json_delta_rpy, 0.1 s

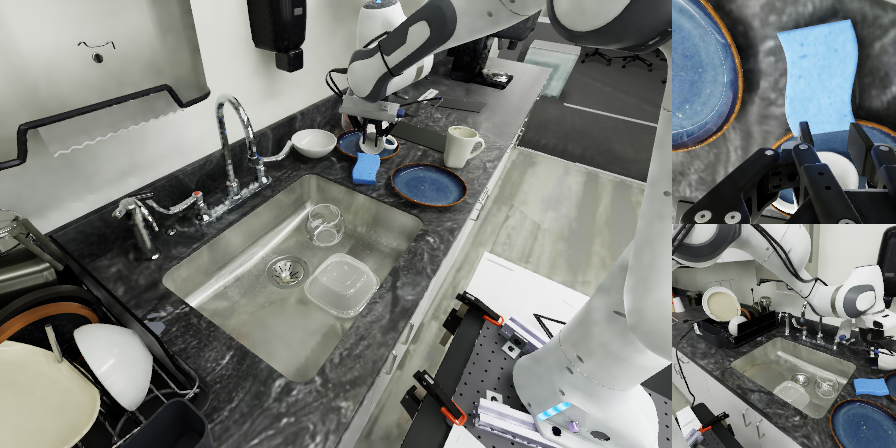R 606 -301 118, 8 -24 -97, 96 29 0, 32. Camera 203 456 543, 42 -63 -66, -81 -59 5

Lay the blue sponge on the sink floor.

{"arm": {"position": {"x": 0.1, "y": 4.8, "z": -9.6}, "rotation": {"roll": 0.0, "pitch": 0.1, "yaw": -0.2}, "grip": 0.84}}
